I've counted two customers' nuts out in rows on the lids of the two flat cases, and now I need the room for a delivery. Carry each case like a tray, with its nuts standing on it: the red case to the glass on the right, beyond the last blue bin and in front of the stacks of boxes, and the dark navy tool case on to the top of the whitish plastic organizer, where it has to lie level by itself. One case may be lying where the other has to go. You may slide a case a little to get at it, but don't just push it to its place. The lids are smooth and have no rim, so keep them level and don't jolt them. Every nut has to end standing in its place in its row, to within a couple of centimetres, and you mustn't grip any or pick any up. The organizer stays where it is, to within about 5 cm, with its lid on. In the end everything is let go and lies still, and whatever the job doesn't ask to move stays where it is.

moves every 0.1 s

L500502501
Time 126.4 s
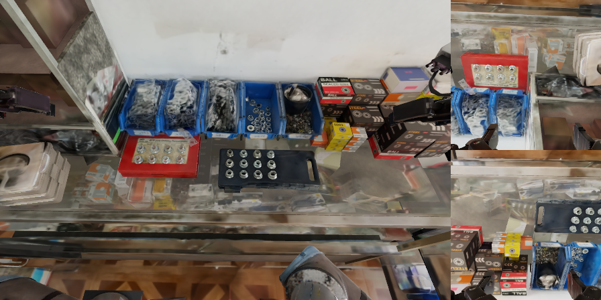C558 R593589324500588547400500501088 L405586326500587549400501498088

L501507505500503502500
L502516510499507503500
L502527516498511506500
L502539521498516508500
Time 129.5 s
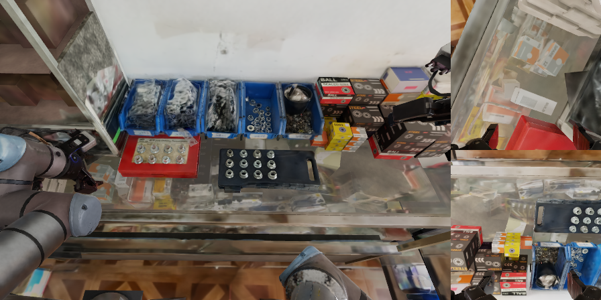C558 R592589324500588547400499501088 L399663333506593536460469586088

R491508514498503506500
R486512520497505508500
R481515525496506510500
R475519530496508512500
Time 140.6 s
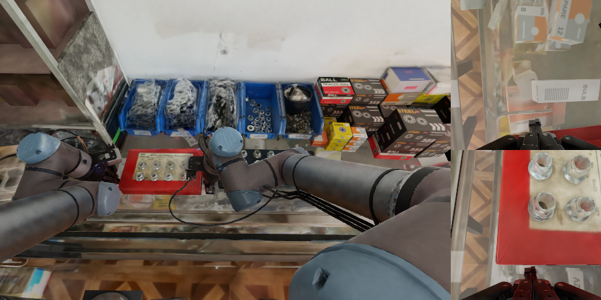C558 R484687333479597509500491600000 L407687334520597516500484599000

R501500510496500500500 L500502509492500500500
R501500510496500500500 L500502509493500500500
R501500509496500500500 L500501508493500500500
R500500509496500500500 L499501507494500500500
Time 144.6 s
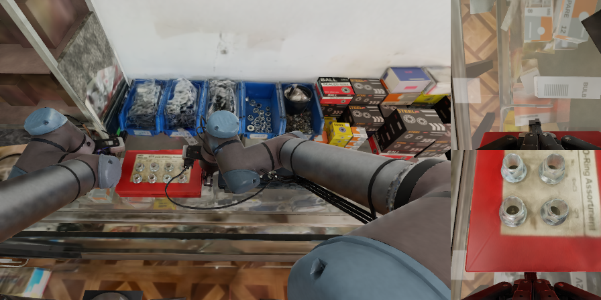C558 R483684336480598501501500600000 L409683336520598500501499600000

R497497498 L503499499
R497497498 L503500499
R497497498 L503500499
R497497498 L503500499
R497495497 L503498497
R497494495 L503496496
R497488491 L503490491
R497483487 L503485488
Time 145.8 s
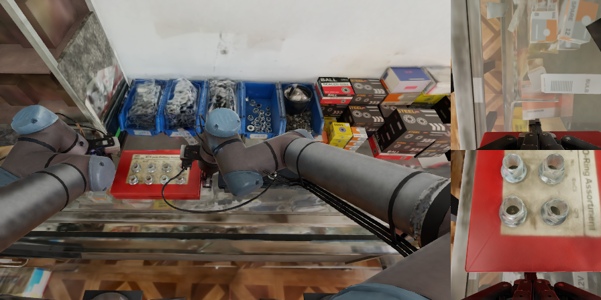C558 R483676331480598501501500600000 L409675331520598500501500600000

R508467492 L514470494
R512473495 L518475497
R516479499 L522482499
R518484499 L524487500
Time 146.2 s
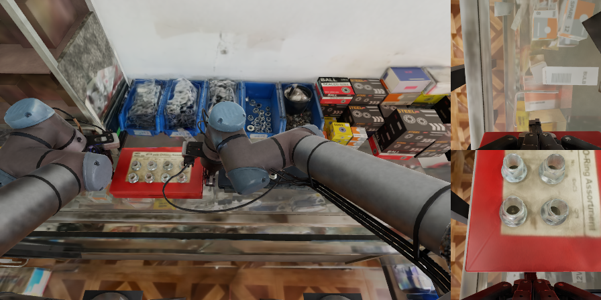C558 R486670330481598501501500600000 L412669330519598500500500600000

R520489499 L526491500
R521492498 L527493500
R521493498 L528494500
R521494498499500502500 L528495500
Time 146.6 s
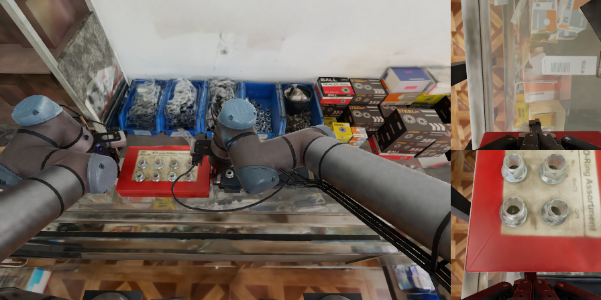C558 R491668330481598501501499600000 L417667330519598500501499600000

R521495498 L528497500
R522496498 L528498500
R522497498 L528499500
R522497498 L528499500
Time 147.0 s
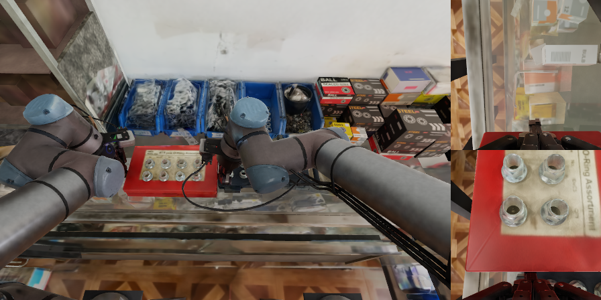C558 R497667330480598500501500600000 L423667330519598500500500600000

R522497498 L528499500
R522498498500501501500 L528499500499501499500
R522498498 L528499500
R521498498 L527499500
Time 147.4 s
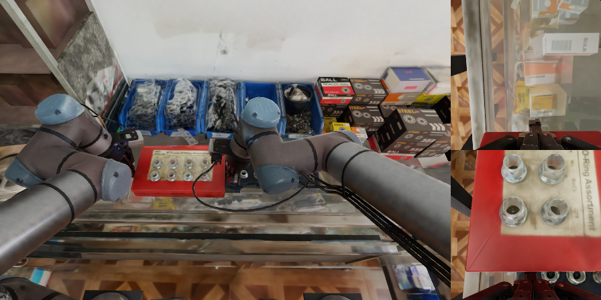C558 R503667330480598500501500600000 L429667330519598500501500600000

R521498498 L528499501
R521498498 L528498501
R522498498 L528498501
R522498498 L528498501
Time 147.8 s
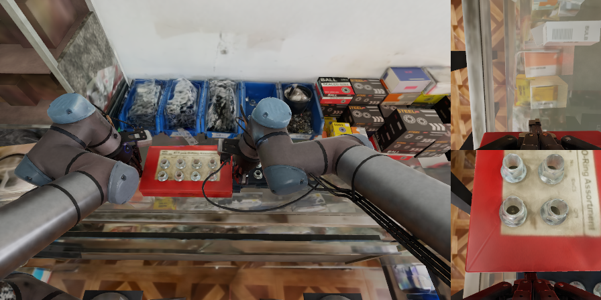C558 R509667329480598500502500600000 L435666330520598499501501600000

R522498498 L528499501
R522498498 L528499501
R522498498 L528499501
R521498498 L528499501
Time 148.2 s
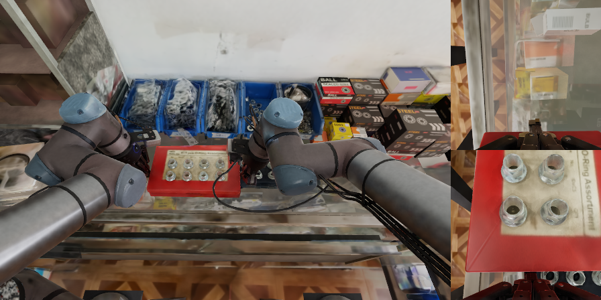C558 R515667329480598500502500600000 L441666330520598499501501600000

R522499498 L528499501
R522499498 L528499501
R522499498 L528499501501501499500
R522499498 L528499501
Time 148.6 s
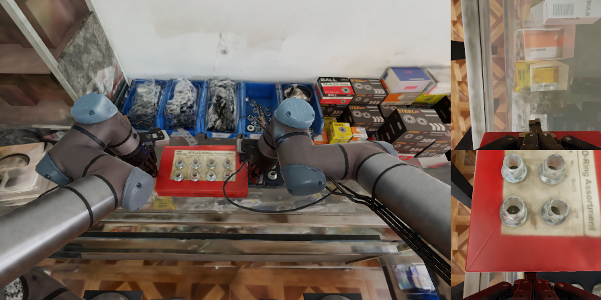C558 R521667329480598500502500600000 L447666330520598499501501600000

R522499498 L528499501
R522499498 L528499501
R522499498 L528498501
R521499498 L528498501
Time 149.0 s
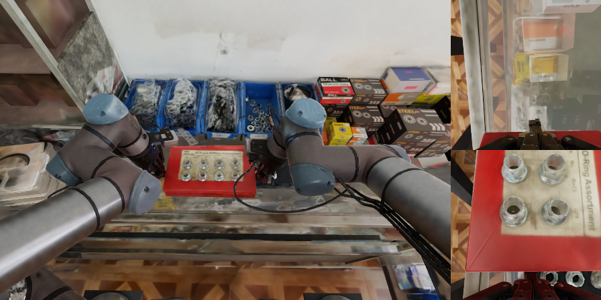C558 R527667329480598500502500600000 L453666330520598500502500600000

R521499498500501501500 L528498502
R521499498 L528499502
R522499498 L528499502
R522499498 L529499501
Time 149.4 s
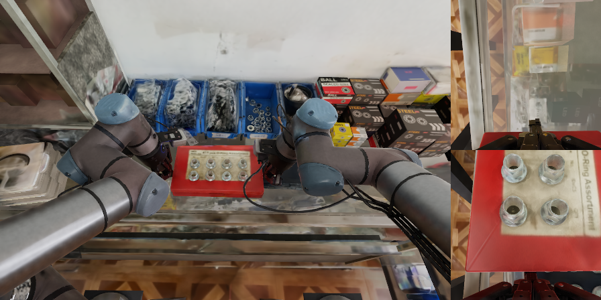C558 R533667329480598500503500600000 L459666331520598500502500600000

R522499498 L529498501
R522499498 L529498501500501499500
R522499497 L529498501
R522499497 L528498501
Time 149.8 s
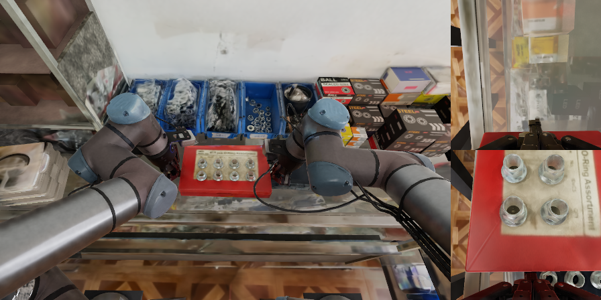C558 R539667329480598500503500600000 L464666331520598499502500600000

R522499497 L528498501
R522499498 L528498501
R522499498 L529498501
R522500498 L529499501
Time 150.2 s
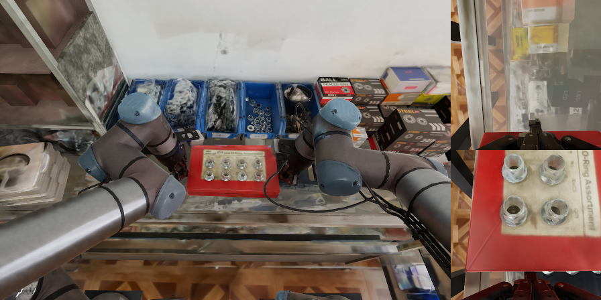C558 R544667329480598500503500600000 L470666331520598499502500600000

R522500498 L529499501
R522500498 L529499501
R522500498 L529498501
R522500498 L529498501500501499500
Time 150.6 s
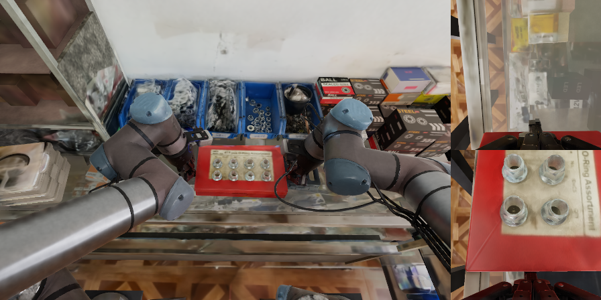C558 R550667329480598500503500600000 L476667331520598499502500600000

R522500498500501501500 L529498501
R522499498 L529498502
R522499498 L529498502
R522499498 L529498502
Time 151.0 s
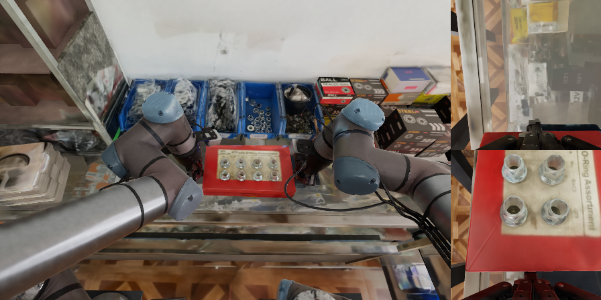C558 R556667329480598501504500600000 L482666331520598499503500600000

R522500498 L529498501
R522500498 L529498501
R522500498 L529498501
R521500498 L528498501
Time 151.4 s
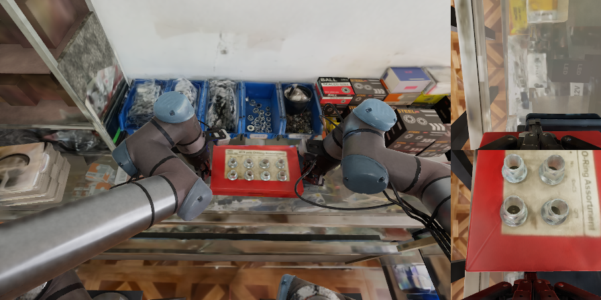C558 R562667329480598501504500600000 L488666331520598499503501600000

R522500498 L528498501
R522500499 L529498501500501499500
R522499499 L529498502
R522499499 L529498502
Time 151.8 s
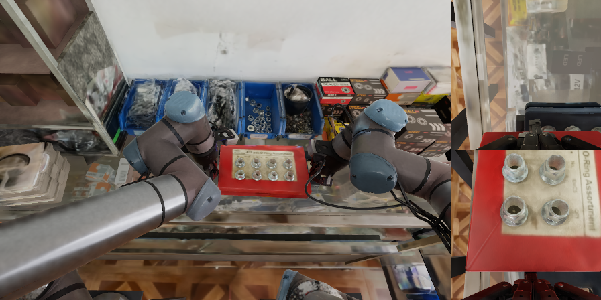C558 R568667329480598501504500600000 L494666332520598499503501600000

R522499500 L529498502
R522499500 L529498501
R522500500 L529498501
R522500500 L529498501
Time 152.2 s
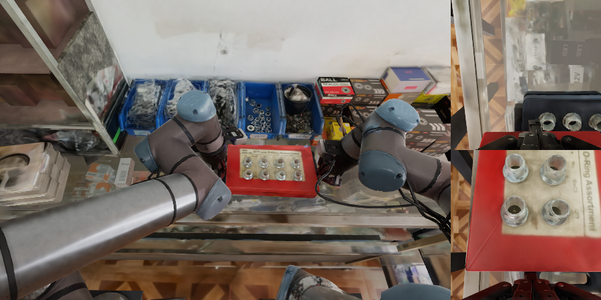C558 R574667329480598501504500600000 L500666332520598499504501600000

R522500499 L529498501
R522500499500501501500 L529499501
R522500499 L529499501500501499500
R521500499 L529499501
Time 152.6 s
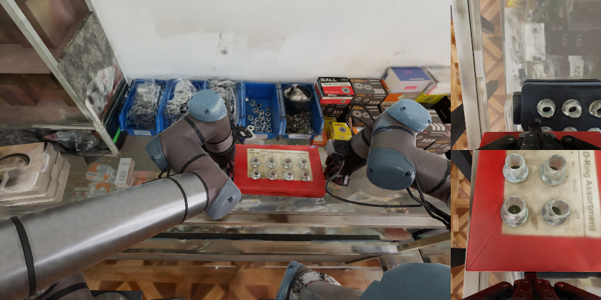C558 R580667329480598501505500600000 L506666332520598499504501600000

R522500500 L529498501
R522500500 L529498501
R522500500 L529498501
R521500499 L528498500
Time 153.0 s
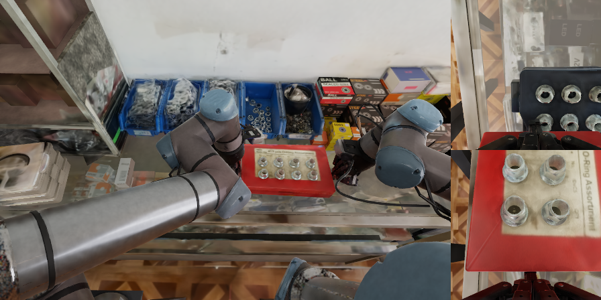C558 R586667329480598501505500600000 L512666333520598499504501600000

R521500499 L528498500
R521500499 L528498500
R521500499 L528499501
R522500500 L529499501500501499500
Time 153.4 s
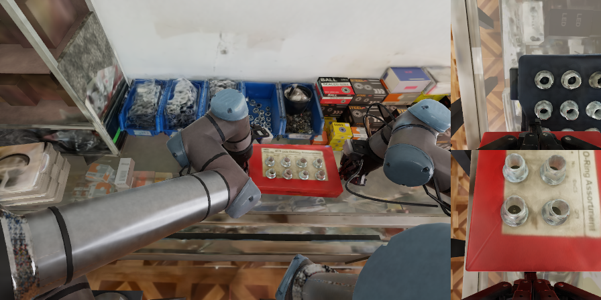C558 R592667329480598501505500600000 L518666333520598499504501600000

R522500500 L529499501
R522500500 L529498501
R522500499 L529498501
R521500499 L528498500
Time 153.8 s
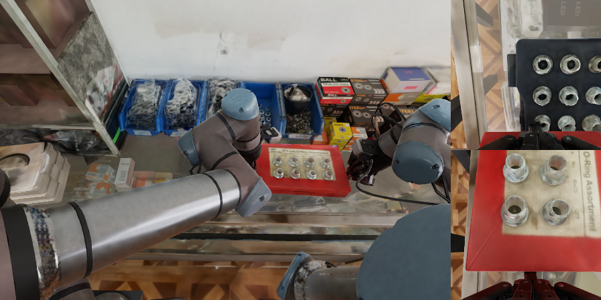C558 R598667329480598501505500600000 L524666334520598498505501600000

R521500499 L528498500
R521500499500501501500 L528499500
R521500499 L529499500
R522500500 L529499501
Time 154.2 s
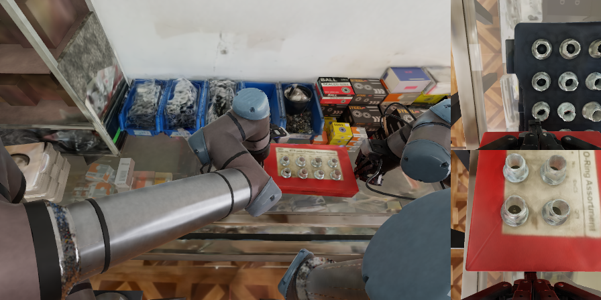C558 R604667329480598501506500600000 L529666334520598498505501600000

R522500500 L529499501
R522500500 L529498501500501499500
R521500499 L529498500
R521500499 L528498500
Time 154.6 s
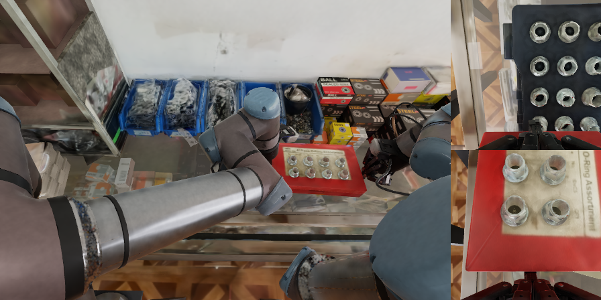C558 R610666330480598502506500600000 L536666334520598498505501600000

R521500499 L528498500
R521500499 L528499500
R521500500 L529499500
R521500500 L529499500
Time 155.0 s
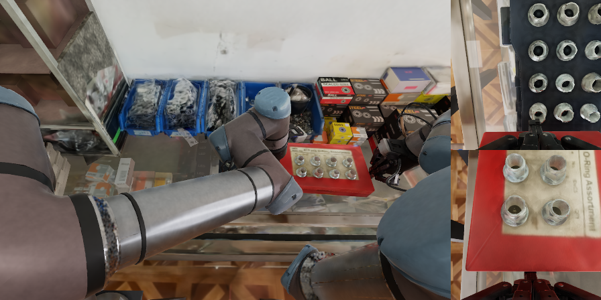C558 R615666330480598502506500600000 L541666334520598498506501600000

R521500500 L529499500
R521500499 L529498500
R521500499 L529498500500501500500
R521501499 L528498500
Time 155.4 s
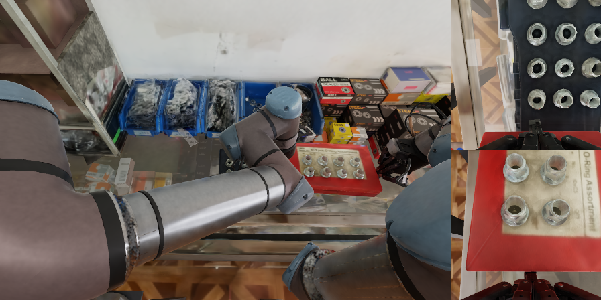C558 R621666330480598502506500600000 L547666335520598498506501600000

R521501499 L528498500
R521501499500501501500 L529498500
R521500499 L529499500
R521500500 L529499500
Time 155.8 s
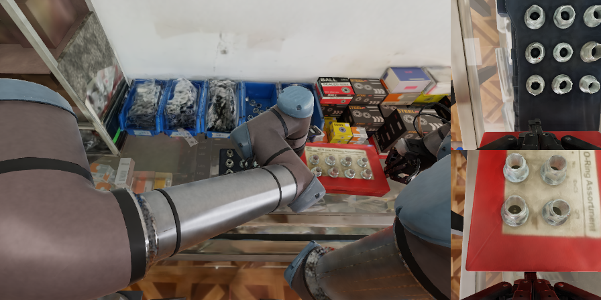C558 R627666330480598502507500600000 L553666335519598498506501600000

R521500500 L529499500
R521500500 L529499500
R521501500 L529498500
R521501499 L528498500500501499500
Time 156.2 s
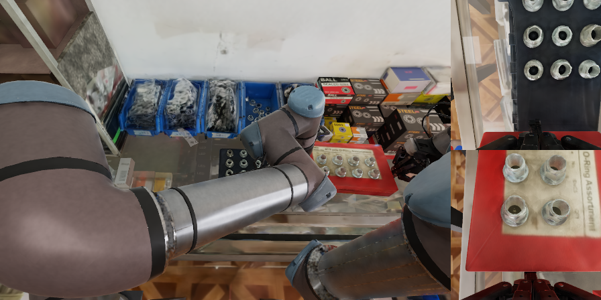C558 R633666330481598502507499600000 L559666335519598498506501600000

R521501499 L528498500
R521500499 L528498500
R521500499 L529499500
R521500499 L529499500
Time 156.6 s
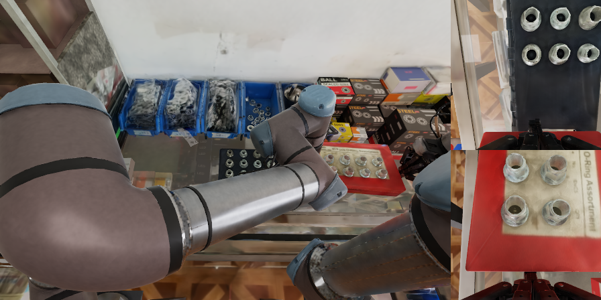C558 R639666330481598502507499600000 L565666336519598498507501600000

R521500500 L529499500
R521500500 L529499499
R521500500 L529499499
R520501500499501502500 L528499499
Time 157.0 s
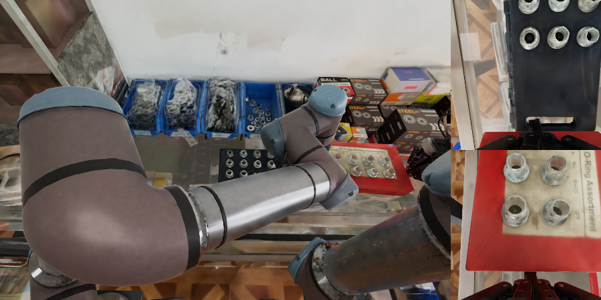C558 R645666330481598502507499600000 L571666336519598498507501600000

R520501499 L528499499
R520501499 L528499500
R520501499 L529498500500501499500
R521500499 L529498500
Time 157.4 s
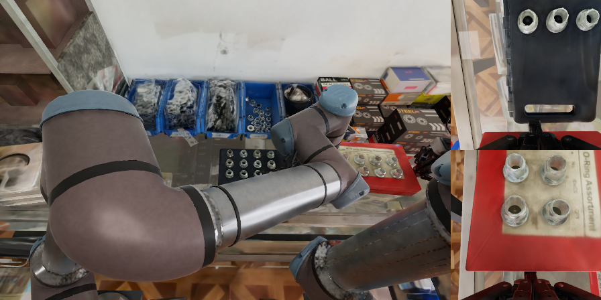C558 R651666330480598502508500600000 L577666337519598498507501600000

R521500500 L529498500
R521500500 L529499499
R521500500 L529499499
R520501500 L528499499
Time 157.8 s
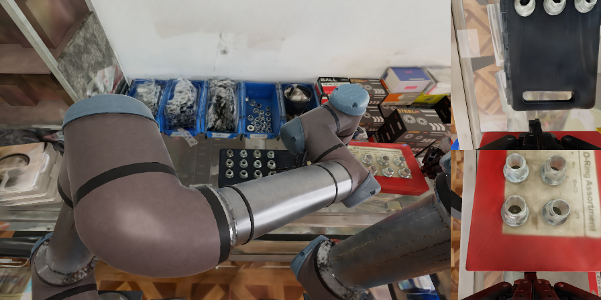C558 R657666331480598502508500600000 L583666337520598498508501600000

R520501499 L528500499
R520502499 L528500499
R520504499 L528502499
R519506500 L527504499
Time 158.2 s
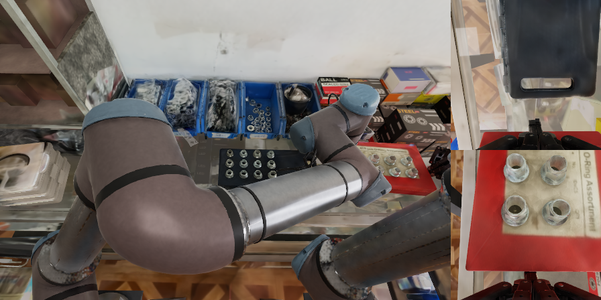C558 R663667331480598502508500600000 L589666337520598498508501600000

R518510500 L526508499
R516513500 L524511499500501499500
R513516500 L521514499
R511519500 L519517498
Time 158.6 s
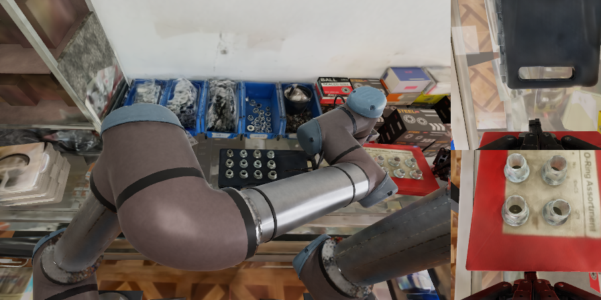C558 R667670331480598501508500600000 L593669337519598498508501600000

R508521500 L516519498
R505522499 L513521498
R502524499 L510522498
R500525499 L507523498
